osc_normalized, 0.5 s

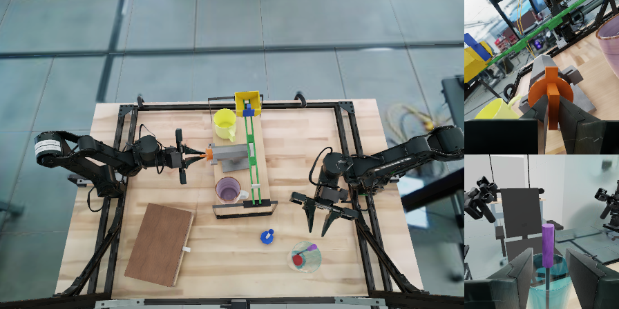R -184 -220 223, -94 33 -4, 33 94 -1, 30. L 86 121 148, 14 -98 -14, -82 -4 -57, 8. Camera -304 5 1036, 40 1 -92, -1 -100 -2

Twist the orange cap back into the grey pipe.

[0.000, 0.000, 0.000, 0.000, 0.000, 0.000, 0.24, 0.006, -0.053, -0.007, 0.000, 0.000, 0.000, 1.00]
